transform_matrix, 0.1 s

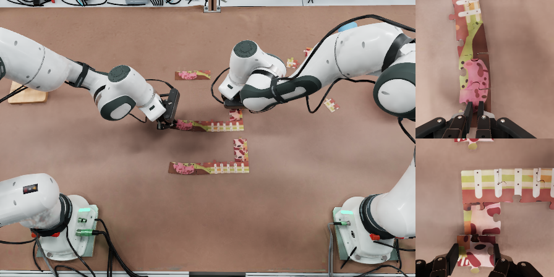R 451 -99 23, 0 -1 -100, -2 100 -1, 51. L 369 166 16, -5 -36 -93, -98 18 -1, 12. Camera -87 6 1038, 35 2 -94, 1 -100 -2
right matrix: -1.000 -0.017 -0.004 0.451 -0.017 1.000 -0.010 -0.099 0.004 -0.010 -1.000 0.023; gripper: 0.051
left matrix: -0.174 -0.983 -0.053 0.369 -0.915 0.181 -0.360 0.166 0.364 -0.014 -0.931 0.016; gripper: 0.012

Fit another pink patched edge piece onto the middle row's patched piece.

right matrix: -1.000 -0.022 -0.002 0.453 -0.022 1.000 -0.006 -0.098 0.002 -0.006 -1.000 0.021; gripper: 0.040
left matrix: -0.167 -0.984 -0.061 0.365 -0.917 0.178 -0.356 0.169 0.361 -0.004 -0.933 0.013
